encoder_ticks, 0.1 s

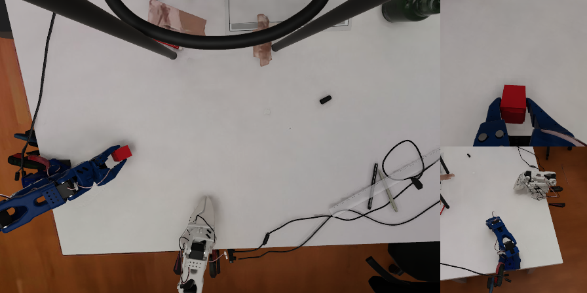R joints -22 -31 56 34 96, 185 82 55, 49 19 -85, 42 -91 3, 31. Camera 448 298 751, 0 -27 -96, 100 0 0
1801,1690,2681,2433,3143,31

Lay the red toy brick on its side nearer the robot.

1878,1622,2777,2336,3133,0
